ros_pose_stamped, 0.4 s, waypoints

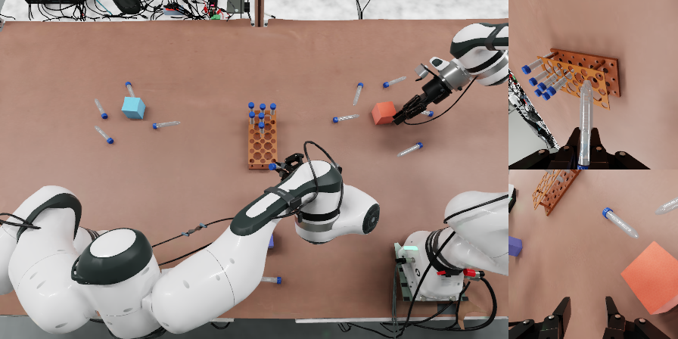R 443 -471 106, -34 64 -69, 69 -32 -65, 42. L 239 -51 174, 58 49 -65, -80 18 -57, 13. Camera -91 18 1045, 35 1 -94, 0 -100 -1
right_pose: {position: {x: 0.4428, y: -0.4715, z: 0.1064}, orientation: {x: -0.814, y: -0.425, z: 0.002, w: 0.396}}
right_gripper: {position: 0.0421}
left_pose: {position: {x: 0.2394, y: -0.0513, z: 0.1739}, orientation: {x: -0.639, y: 0.646, z: -0.030, w: 0.416}}
left_gripper: {position: 0.0134}

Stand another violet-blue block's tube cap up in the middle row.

right_pose: {position: {x: 0.4120, y: -0.5559, z: 0.0906}, orientation: {x: -0.688, y: -0.611, z: -0.101, w: 0.378}}
right_gripper: {position: 0.0417}
left_pose: {position: {x: 0.3294, y: -0.0273, z: 0.1981}, orientation: {x: -0.448, y: 0.742, z: 0.025, w: 0.498}}
left_gripper: {position: 0.0000}
